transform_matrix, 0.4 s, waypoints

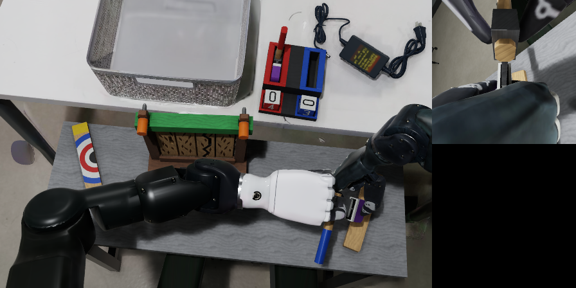R 362 -187 35, -72 -18 -67, 37 72 -59, 15, tips -29 90 166, -31 131 175, -32 98 117, -51 101 113, -69 103 108. L 359 -133 97, 32 -69 -65, -37 -72 59, 14, tips -12 102 167, -14 138 177, 0 104 118, 20 108 119, 38 109 119. Camera 150 50 875, 36 3 -93, 8 -100 0
right matrix: -0.584 0.372 -0.721 0.362 0.675 0.717 -0.176 -0.187 0.452 -0.590 -0.670 0.035; gripper: 0.015; thumb: -0.029 0.090 0.166; index: -0.031 0.131 0.175; middle: -0.032 0.098 0.117; ring: -0.051 0.101 0.113; little: -0.069 0.103 0.108
left matrix: 0.873 -0.367 0.322 0.359 -0.050 -0.723 -0.689 -0.133 0.486 0.585 -0.649 0.097; gripper: 0.014; thumb: -0.012 0.102 0.167; index: -0.014 0.138 0.177; middle: 0.000 0.104 0.118; ring: 0.020 0.108 0.119; little: 0.038 0.109 0.119

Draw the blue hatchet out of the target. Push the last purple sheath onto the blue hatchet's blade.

right matrix: -0.589 0.374 -0.717 0.360 0.673 0.717 -0.179 -0.181 0.447 -0.588 -0.674 0.042; gripper: 0.000
left gripper: 0.000
